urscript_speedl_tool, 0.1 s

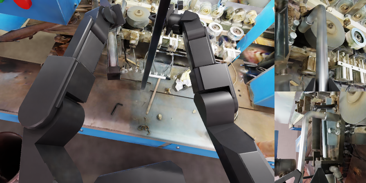R 101 417 568, -81 28 52, 34 94 2, 0. L -33 413 542, 36 53 77, 86 -51 -5, 14. Camera 766, 8 89 44, 100 -9 0

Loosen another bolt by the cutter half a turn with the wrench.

speedl(in_tool([0.000, 0.000, 0.000, 0.00, 0.00, 0.00]), a=5) # right
rq_move(255) # right
speedl(in_tool([-0.001, 0.006, 0.002, 0.00, 0.00, 0.00]), a=5) # left
rq_move(255) # left
